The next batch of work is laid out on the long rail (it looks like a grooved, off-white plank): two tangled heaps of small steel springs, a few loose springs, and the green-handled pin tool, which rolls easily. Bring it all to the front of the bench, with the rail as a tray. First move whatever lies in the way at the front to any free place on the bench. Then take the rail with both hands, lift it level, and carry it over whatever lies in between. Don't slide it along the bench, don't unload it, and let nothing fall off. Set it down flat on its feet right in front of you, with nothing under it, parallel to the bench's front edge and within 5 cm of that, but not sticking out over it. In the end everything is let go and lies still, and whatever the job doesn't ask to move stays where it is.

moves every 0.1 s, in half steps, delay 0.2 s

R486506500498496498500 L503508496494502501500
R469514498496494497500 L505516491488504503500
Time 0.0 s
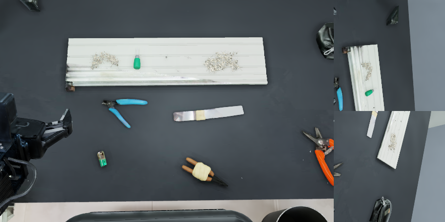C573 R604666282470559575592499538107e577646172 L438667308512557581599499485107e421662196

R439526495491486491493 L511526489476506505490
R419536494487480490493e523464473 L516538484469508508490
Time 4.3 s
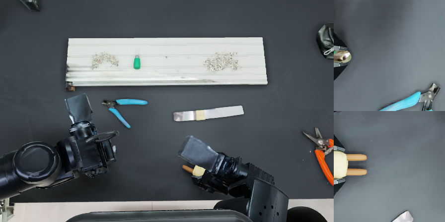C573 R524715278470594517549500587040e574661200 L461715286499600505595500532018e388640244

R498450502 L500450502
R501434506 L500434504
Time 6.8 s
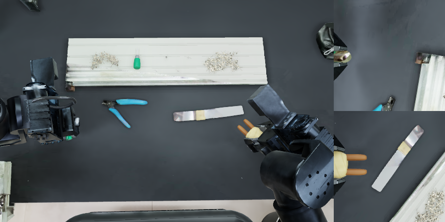C573 R559701299477594525574501567040e578661212 L440702301500600504599499517018e378621250

R602496562502526500490 L435496558502510502490
R600496562502526498490 L437496558500510502490
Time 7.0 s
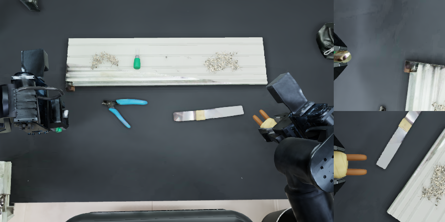C573 R571702306479594527581501559040e580660217 L432702308500600505599500511018e378619252

R598496563502526498490 L442496555502510500490
R601496564502526500490 L442498553502510500490
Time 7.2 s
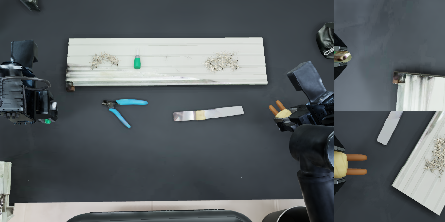C573 R581702312482594529586501551040e581660222 L425702313500600504600500507018e379617254

R601496564502524500490 L451508544500508500490
R600494562500524500490 L464518537500506500490
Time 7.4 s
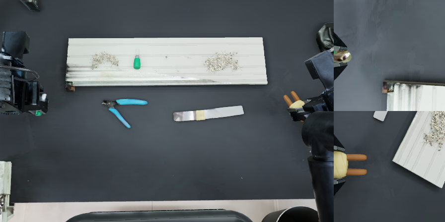C573 R591702318485594530590501543040e582658228 L419702318500600505600500502018e380617256

R587500556500524500490 L482532518
R579506553502522500490 L495542507
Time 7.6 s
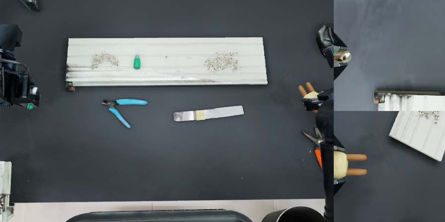C573 R601702324487594531594501535040e582656235 L415703322500600505600500500018e382617259

R544532533502512500490 L502542500
R518550514 L501540496
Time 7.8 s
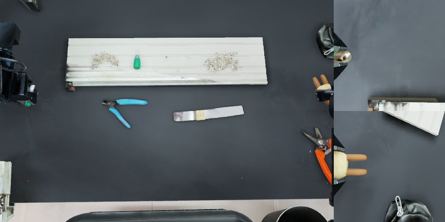C573 R608703328490594532596500529040e583655239 L414706323500600505600500500018e383617260

R498554500 L502530498
R500542498 L501524496
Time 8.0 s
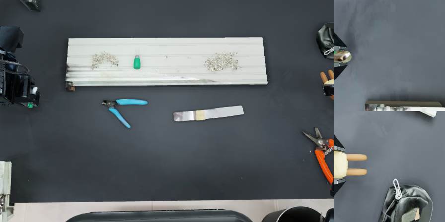C573 R612706331492594533596499526040e582654242 L414710323500600505600500500018e384619261

R498530500 L502518498
R498522500 L502516498
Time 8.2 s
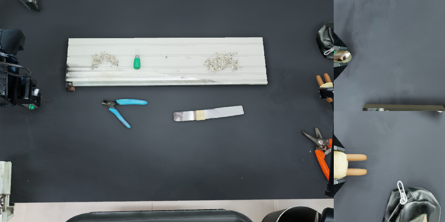C573 R612712331492594533596499526040e580655243 L414713323500600505600500500018e385620261

R498512500 L504512498
R500504500 L504508498
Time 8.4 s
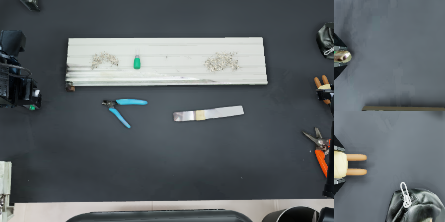C573 R612714331492594533597499526040e580655243 L414714323500600505600500500018e385620261

L502504498
L502504500
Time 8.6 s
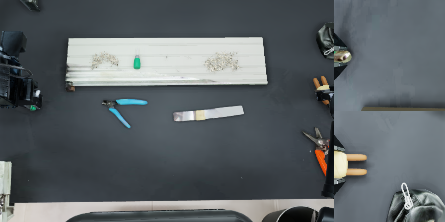C573 R612714331492594533597499526040e579655243 L414714323500600505600500500018e385620261

L502504500
L502504498
hold
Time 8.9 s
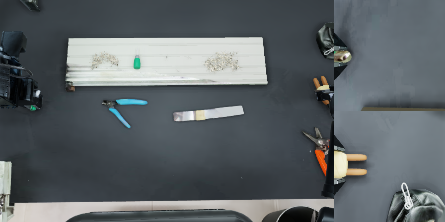C573 R612714331491594533597500526040e579655243 L414714323500600505600500500018e386620261

hold
hold
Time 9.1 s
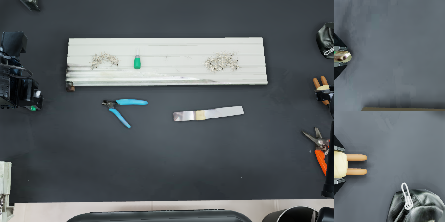C573 R612714331491594533597500526040e579655243 L414715323500600505600500500018e386621261

hold
R498502500500500500518 L502500500500500500518
R498502500500500500518 L502500500500500500518
R498500500500500502515 L502500500500500500514
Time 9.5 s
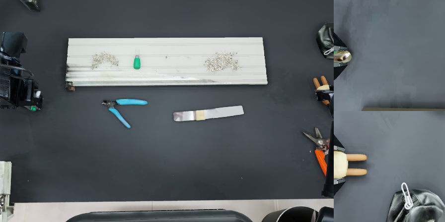C573 R612714331492594533597499526041e579655243 L414715323500600505600500500019e386621261

R500500500500500500505
hold
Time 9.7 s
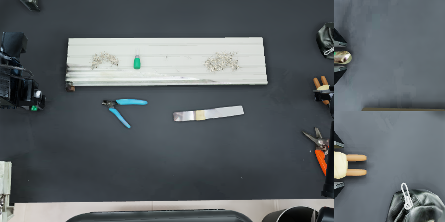C573 R612715331491594533597500526055e579655243 L414715323500600505600500500033e386621261

hold
hold
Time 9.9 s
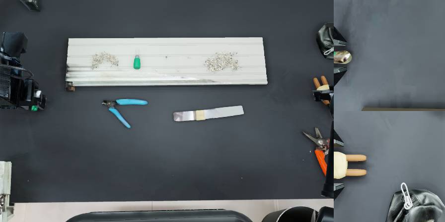C573 R612714331491594533597500526056e579655243 L414715323500600505600500500033e386621261

R500488500 L500492500
R500474500 L500484500
R502446500501504510500 L496468502
R502426500502508520500 L495454505
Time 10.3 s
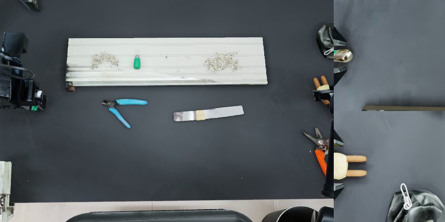C573 R611712331491594533597500526056e580655243 L415714322500600504600500500033e385620261

R490432519508514531491 L497440506
R472446536509520543491 L501432506500500500500
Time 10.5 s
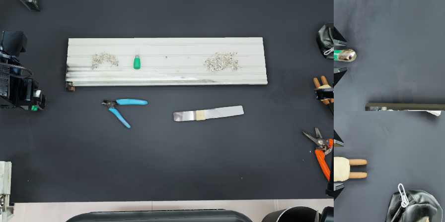C573 R610708330486593533597506524056e581654243 L415711322500600504600500500033e385619261

R444474553510520549488 L528448517498500500505
R426494570510520547492 L553468524498498500505
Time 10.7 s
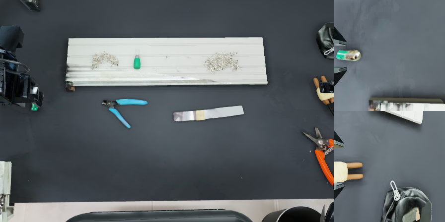C573 R609701332476590536597518519052e582652246 L415705322500600503600500500033e383617260

R414504573508520549490 L571490524498500498505
R414500575510520551493 L567502524
